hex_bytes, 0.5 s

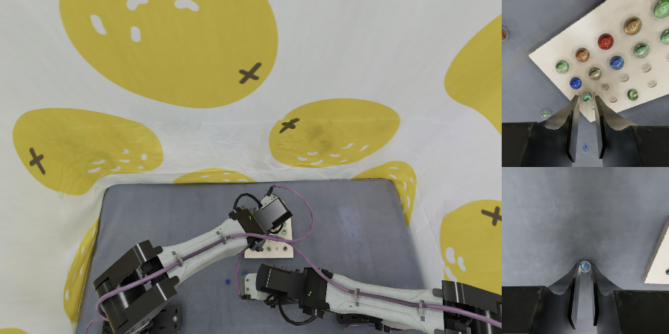R 105 832 0, -28 96 -1, -4 0 100, 13. L 14 825 133, 12 97 23, 86 1 -50, 19. Camera 851, 1 91 41, 100 -1 0

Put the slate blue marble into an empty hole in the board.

8407FE6F77CE8E87F3FFF85E7FF6E67C687E809CB7
